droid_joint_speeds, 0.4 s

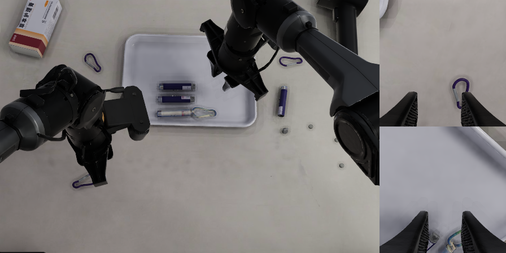R joints 28 127 -96 10 63 79, 366 -62 60, -3 15 -99, -80 -59 -7, 27. L joints -34 94 -51 0 54 40, 220 157 91, -1 2 -100, -96 -27 1, 33. Camera -6 11 856, 33 -1 -94, 1 -100 1

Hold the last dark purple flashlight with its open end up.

[-0.23, -0.35, 0.61, -0.30, -0.06, -1.50, 0.70, 0.00, 0.00, 0.00, 0.00, 0.00, 0.00, 0.66]
